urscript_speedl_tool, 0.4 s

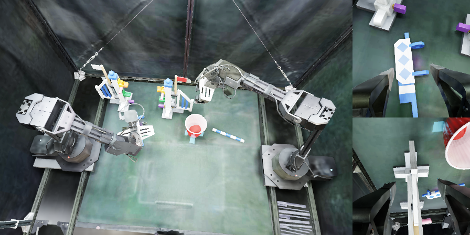R 105 810 477, -25 97 3, -14 0 -99, 60. L -174 896 368, -13 69 71, 97 -5 23, 53. Camera 984, 1 91 42, 100 -1 0

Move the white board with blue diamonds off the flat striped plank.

speedl(in_tool([0.000, 0.000, 0.000, 0.00, 0.00, 0.00]), a=5) # right
rq_move(0) # right
speedl(in_tool([-0.013, -0.006, 0.030, 0.00, 0.00, -0.02]), a=5) # left
rq_move(27) # left
